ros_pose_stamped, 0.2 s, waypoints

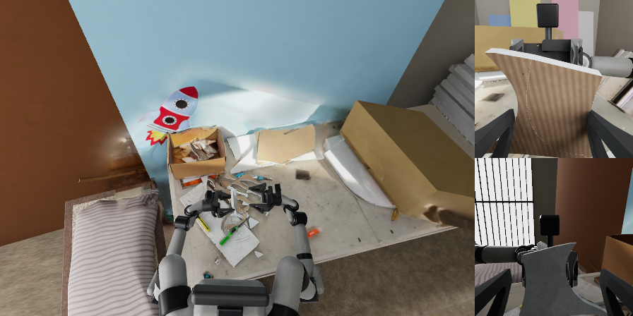R 436 -82 212, -2 97 25, 100 2 -1, 77. L 424 3 165, 4 -98 17, -100 -4 0, 62. Camera -83 1 1274, 56 -1 -83, 1 -100 3
right_pose: {position: {x: 0.4363, y: -0.0815, z: 0.2121}, orientation: {x: -0.431, y: -0.436, z: -0.551, w: 0.566}}
right_gripper: {position: 0.0773}
left_pose: {position: {x: 0.4243, y: 0.0027, z: 0.1653}, orientation: {x: 0.465, y: -0.444, z: 0.552, w: 0.531}}
left_gripper: {position: 0.0619}

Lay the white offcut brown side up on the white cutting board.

right_pose: {position: {x: 0.4377, y: -0.1035, z: 0.2164}, orientation: {x: -0.432, y: -0.439, z: -0.552, w: 0.562}}
right_gripper: {position: 0.0781}
left_pose: {position: {x: 0.4164, y: 0.0002, z: 0.1639}, orientation: {x: 0.466, y: -0.474, z: 0.537, w: 0.520}}
left_gripper: {position: 0.0473}
